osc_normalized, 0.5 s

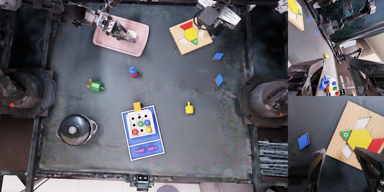R 254 -224 80, -30 15 -94, 63 77 -8, 51. L 191 58 125, -42 -91 1, -30 15 94, 37. Camera -104 4 708, 15 1 -99, 4 -100 0

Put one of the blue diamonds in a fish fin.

[-0.134, -0.146, -0.003, -0.035, -0.099, -0.530, -0.46, 0.000, 0.000, 0.000, 0.000, 0.000, 0.000, -0.10]
